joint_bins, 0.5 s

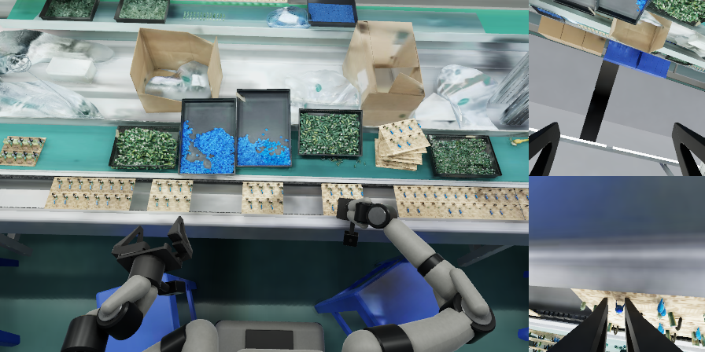R joints -50 63 -52 -110 -63 -36 -64, 488 -254 3, 41 -24 -88, 20 96 -17, 13. L joints 32 75 126 -135 21 -46 -84, 277 255 380, 93 3 -37, -15 94 -30, 89. Camera 42 46 1064, 47 0 -88, 3 -100 2

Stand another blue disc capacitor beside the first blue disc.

118 124 140 136 179 143 122 36 128 128 128 128 128 128 128 253
